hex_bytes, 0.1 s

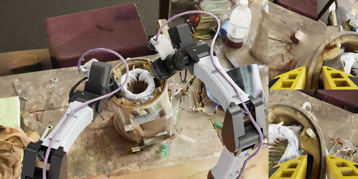R 75 992 989, -46 72 52, 74 -1 67, 24. L -87 1020 937, 14 57 81, 84 -51 22, 23. Camera 1261, 0 74 67, 100 0 0

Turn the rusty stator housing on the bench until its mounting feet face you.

7EF8057F07FA8098B9FFF80880F80A7FA7FD8A1FFF
